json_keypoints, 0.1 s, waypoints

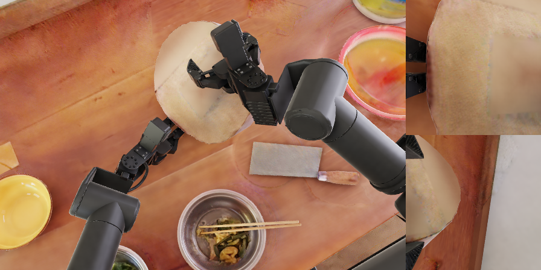R 594 -104 226, 86 6 -51, 16 -98 15, 108. L 526 12 23, 49 -70 -51, -86 -49 -15, 16. Camera 178 85 893, 31 -12 -94, -37 -93 0
{"right": {"points": [490.9, -110.6, 287.6, 583.6, -41.3, 216.2, 603.5, -166.2, 235.5]}, "left": {"points": [467.0, 96.1, 84.3, 510.9, 2.6, 20.5, 541.8, 20.4, 26.0]}}

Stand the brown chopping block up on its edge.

{"right": {"points": [478.8, -86.9, 282.5, 565.1, -10.9, 210.3, 592.2, -134.4, 224.8]}, "left": {"points": [471.4, 84.6, 96.5, 516.0, -10.9, 36.4, 546.7, 6.6, 42.0]}}
